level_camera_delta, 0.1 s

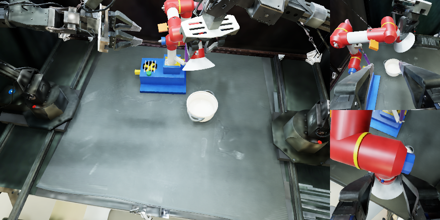R 86 465 492, -22 95 21, 93 14 34, 41. L -84 431 529, 95 30 12, 13 -2 -99, 48. Camera 777, -1 84 54, 100 2 0

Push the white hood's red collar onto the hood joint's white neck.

R497501500501507493459 L500500500500500500499
